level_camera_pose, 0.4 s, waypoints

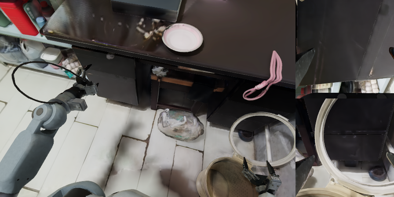R 511 813 117, 16 28 95, 99 -1 -16, 101. L -253 638 480, 28 35 89, 13 91 -40, 101. Camera 1195, 0 88 48, 100 0 0
R628703279516528595599499484101 L437659370528535589513591460101

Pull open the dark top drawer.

L422651374523534591491594468101
